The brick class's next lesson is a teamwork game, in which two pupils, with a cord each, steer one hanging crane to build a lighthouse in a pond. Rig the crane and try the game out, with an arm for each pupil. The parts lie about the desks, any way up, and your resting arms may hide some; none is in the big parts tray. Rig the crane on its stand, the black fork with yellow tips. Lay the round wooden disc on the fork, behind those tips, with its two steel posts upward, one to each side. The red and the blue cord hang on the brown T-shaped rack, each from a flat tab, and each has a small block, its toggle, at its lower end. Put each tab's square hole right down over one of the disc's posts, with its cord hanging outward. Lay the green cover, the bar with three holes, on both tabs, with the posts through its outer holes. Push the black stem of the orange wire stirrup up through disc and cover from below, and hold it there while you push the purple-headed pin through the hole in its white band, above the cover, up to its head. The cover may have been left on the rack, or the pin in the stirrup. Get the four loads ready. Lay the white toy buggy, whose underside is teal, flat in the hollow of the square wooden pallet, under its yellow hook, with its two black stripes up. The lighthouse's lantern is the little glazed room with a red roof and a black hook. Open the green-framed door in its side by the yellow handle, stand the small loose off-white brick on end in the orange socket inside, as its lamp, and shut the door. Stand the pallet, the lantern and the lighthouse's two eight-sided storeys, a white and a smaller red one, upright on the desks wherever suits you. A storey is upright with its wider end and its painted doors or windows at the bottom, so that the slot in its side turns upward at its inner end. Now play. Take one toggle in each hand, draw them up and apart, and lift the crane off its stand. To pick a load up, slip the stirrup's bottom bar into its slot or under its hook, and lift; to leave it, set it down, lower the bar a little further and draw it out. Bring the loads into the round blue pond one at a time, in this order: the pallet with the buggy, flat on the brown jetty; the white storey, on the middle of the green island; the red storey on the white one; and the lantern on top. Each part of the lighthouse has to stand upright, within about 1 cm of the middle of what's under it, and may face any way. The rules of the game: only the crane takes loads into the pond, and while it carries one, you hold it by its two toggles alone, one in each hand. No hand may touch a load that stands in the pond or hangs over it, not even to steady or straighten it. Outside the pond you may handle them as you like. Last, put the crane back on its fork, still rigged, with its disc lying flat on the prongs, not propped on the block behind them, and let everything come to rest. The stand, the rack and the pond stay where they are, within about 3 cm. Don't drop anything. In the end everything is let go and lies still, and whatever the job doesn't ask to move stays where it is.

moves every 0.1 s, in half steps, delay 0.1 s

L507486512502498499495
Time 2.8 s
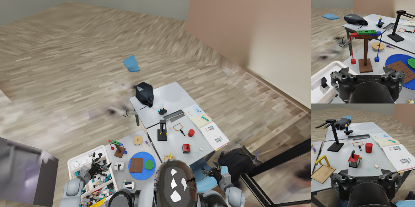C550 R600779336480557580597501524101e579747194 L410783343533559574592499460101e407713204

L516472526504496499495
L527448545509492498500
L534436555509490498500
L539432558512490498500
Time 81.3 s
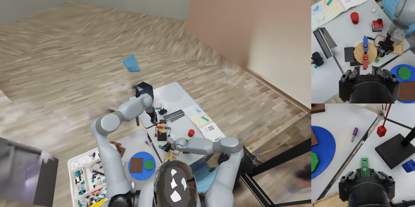C550 R520821381457586527553500585023e619702331 L507755406528596498492500400037e438650337

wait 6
R500476500 L485512497500508497491
R500454500 L469526497502518493491
R497434500501498502490 L452540495502524490493
R499428498503496500490 L448544493501526489500
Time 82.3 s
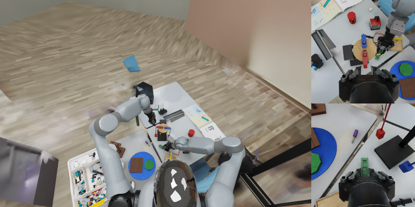C550 R521814381458587526552500585023e621698330 L501760405531595496480503402029e435653337

R497446497 L461532496501518492500
R498444491503488500490e506448498 L466528499502516493500
R502436483504480499490e508434494 L466532496504522492500
R505428491506478498490 L458538496504522492500
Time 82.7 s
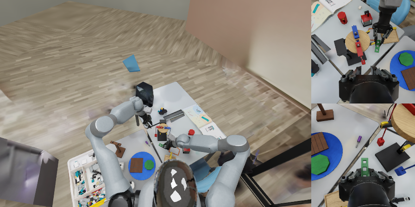C550 R521800379456587524543497590023e624688328 L492768404537593492463506407029e429660338

R504430486503478500490 L461542496502522493500
R504428489503480500490 L466544496502524493500
R507430492502482499490e504438486 L468546495502522496500
R503430495498482501490e498436488 L475540497500518497500
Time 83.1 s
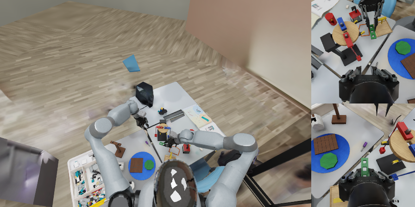C550 R522786375453587516529498596023e625676325 L485778403538591487448509415029e426666339

R507428502496482501490 L483532498500516497500
R508430507496484501490 L486530499502514499500
R508430519497484503490 L493514501502506499500
R506430523497482505490
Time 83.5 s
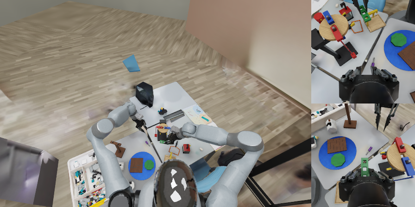C550 R522774375450586506517503598023e624667324 L482783402538591484442509419029e427670340

R505432532498484504490 L503498503
R501448548503488503490e475472510 L503498503
R495458566507490502490 L504498502
R499470565507490499490 L503498500
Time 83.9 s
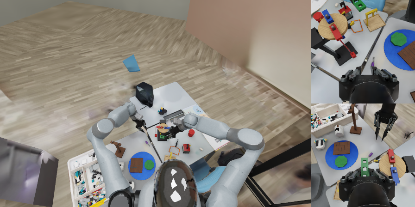C550 R522763383447585501506503600023e620662325 L482783402538591484442510419029e427670340

R496480568506496498490
R492490563 L503498500
R490496552502504499490 L503498500
R494500541 L503498500e492506496
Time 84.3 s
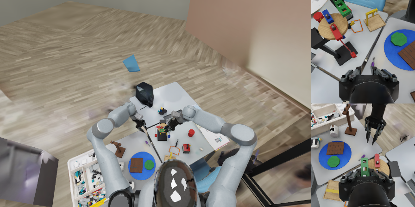C550 R521760396449586503505500600023e613661330 L482783402538591484442510419029e426670340

R494500528 Le492508496
R496500524
R496502521500502500490
R495502519
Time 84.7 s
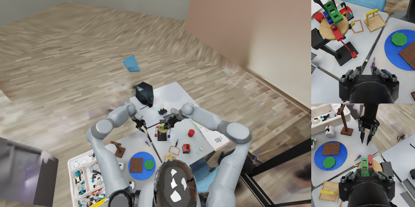C550 R521760400449586503506500600023e610662332 L482782403538591485443510419029e425671340

R494502512
R496500511500502500490
R496500511
R494500512
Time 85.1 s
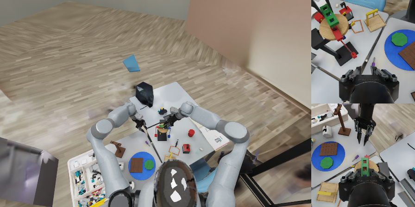C550 R520760403450586504507499600023e608663333 L482783403538591484443510419029e425671340

R496502511
R497502505
hold
hold
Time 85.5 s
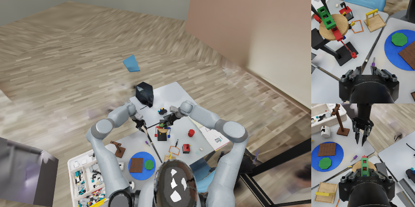C550 R520760405450586504507499600023e607663334 L482783402538591484442510419029e425671340

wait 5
R500504500499506498490
R503508500499512496490
R503510497499514496490
R505508496500514497490
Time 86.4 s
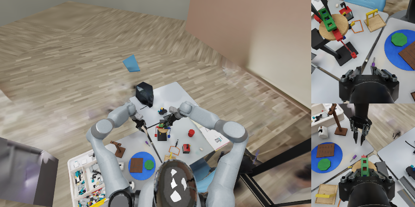C550 R520762404452587507514500599023e608663334 L482783402538591484442510419029e425671340

R504508499500510500490
R502508499
R503506500e490484500
R503508500e486482501
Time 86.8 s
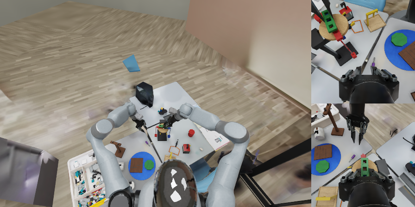C550 R520763404451587509519501598023e608663333 L482783402538591484442510419029e425671340

R507510502
R506512501
R504514499
R504512499
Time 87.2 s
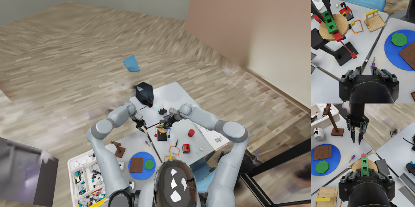C550 R520764405452587509519500598023e607662333 L482783402538591484442510419029e425671340

R504508499
R502504499
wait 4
R503502500500496497490
R503502500500490497490
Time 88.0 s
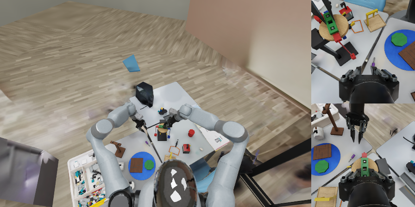C550 R520765404453588508516500599023e606662334 L482783402538591484442510419029e425671340

R501498502500488500490
R503498503500488500490
R503500503500488500490
R503500503500490500490
